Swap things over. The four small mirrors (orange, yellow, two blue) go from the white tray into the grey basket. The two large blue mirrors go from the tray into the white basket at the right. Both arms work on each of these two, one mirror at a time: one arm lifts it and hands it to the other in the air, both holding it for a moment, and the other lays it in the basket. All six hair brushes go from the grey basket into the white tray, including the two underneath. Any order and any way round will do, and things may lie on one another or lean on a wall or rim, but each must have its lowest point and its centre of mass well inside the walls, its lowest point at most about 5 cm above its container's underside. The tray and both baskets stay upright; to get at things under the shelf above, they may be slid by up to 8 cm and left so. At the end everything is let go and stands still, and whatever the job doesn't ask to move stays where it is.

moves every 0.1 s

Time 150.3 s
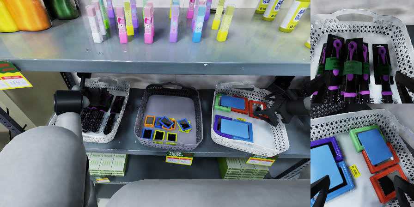C546 R599607351463567564569474568086e610583231 L439609371508562578600500490089e454606259

hold
hold
hold
hold
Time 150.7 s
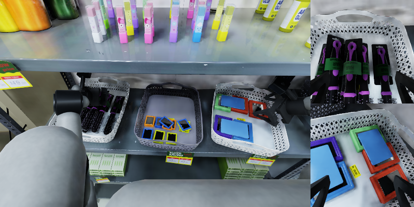C546 R599607351463567564569474568086e610583231 L439609371508561578599500490089e454606259

hold
hold
hold
hold
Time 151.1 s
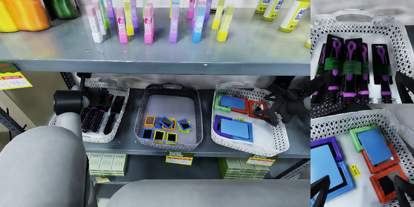C546 R599607351463567564569474568086e610583231 L439609371508562578599500490089e454606259

hold
hold
hold
hold
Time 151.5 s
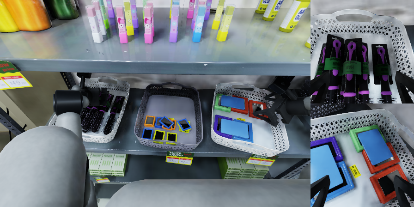C546 R599607351463567564569474568086e610583231 L439609371508562578599500490089e454606259

done
